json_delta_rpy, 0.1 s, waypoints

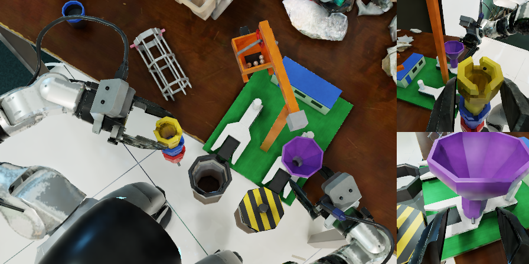R 318 -110 67, 20 93 -30, 98 -22 -2, 48. L 185 98 234, 41 -90 -18, -91 -42 3, 40. Camera 82 -61 987, 18 16 -97, 66 -75 0

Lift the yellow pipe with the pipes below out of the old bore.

{"right": {"position": {"x": -2.0, "y": -11.5, "z": 7.1}, "rotation": {"roll": 0.6, "pitch": -0.4, "yaw": -0.8}, "grip": 0.63}, "left": {"rotation": {"roll": 0.0, "pitch": 0.1, "yaw": 0.2}, "grip": 0.00}}
